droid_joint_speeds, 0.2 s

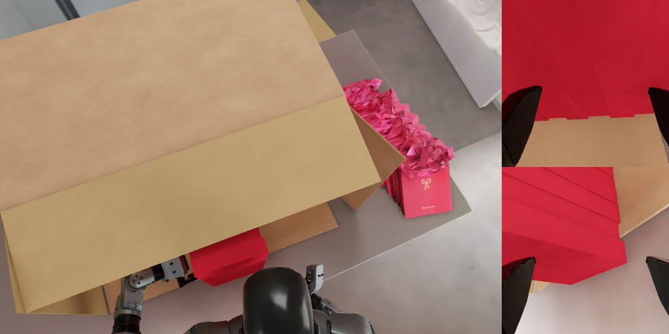R joints 31 -22 20 -48 62 26 8, 140 -13 66, 67 70 -26, 15 -47 -87, 82. L joints 20 74 12 -8 -40 -24 -59, 202 182 84, 35 -82 -44, -93 -25 -27, 82. Camera 47 50 1117, 35 -2 -94, -6 -100 -1

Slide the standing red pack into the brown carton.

[-0.01, 0.01, 0.01, -0.01, 0.01, 0.01, -0.03, 0.00, -0.30, 0.04, -0.37, -0.54, 0.16, 0.51, 0.58, 0.00]
